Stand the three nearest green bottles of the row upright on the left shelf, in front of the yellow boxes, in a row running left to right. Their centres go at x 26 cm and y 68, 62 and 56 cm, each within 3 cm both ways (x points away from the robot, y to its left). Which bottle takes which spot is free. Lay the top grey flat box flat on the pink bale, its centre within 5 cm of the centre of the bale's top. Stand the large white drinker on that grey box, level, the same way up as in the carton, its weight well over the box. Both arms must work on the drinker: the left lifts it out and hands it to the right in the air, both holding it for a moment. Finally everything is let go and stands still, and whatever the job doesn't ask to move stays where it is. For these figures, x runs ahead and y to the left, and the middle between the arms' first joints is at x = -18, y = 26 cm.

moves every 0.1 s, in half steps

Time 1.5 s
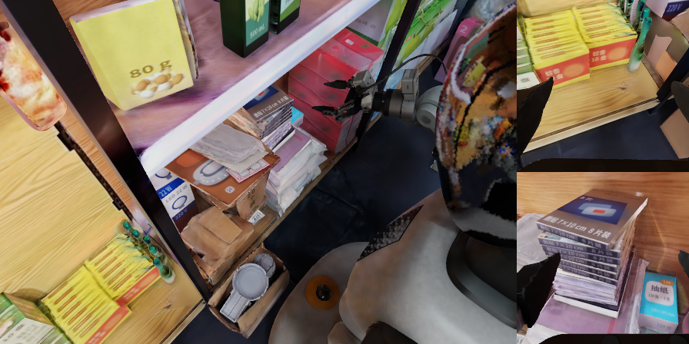C559 R537663413413528540542499591092e663671321 L432700251464556575589497545093e546657170

L499508516500502500460
L500514533497502500460
L498522552496502499460
L499524567496504499472
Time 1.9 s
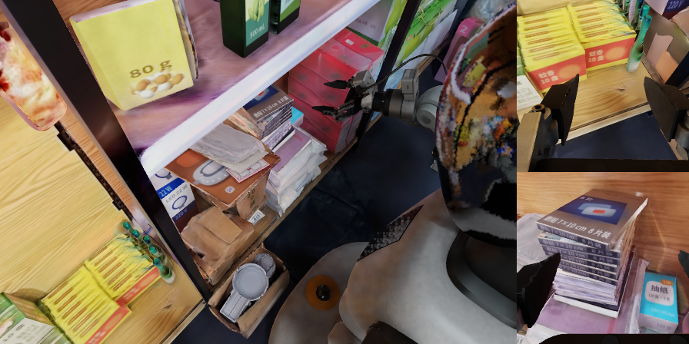C559 R537663413413528540542499591092e663671321 L432704258465558574590498544050e543659171

L499526569497506500485e456504495
L499526569497506500493e453502495
L500528568496506499500
L500526568496506499500
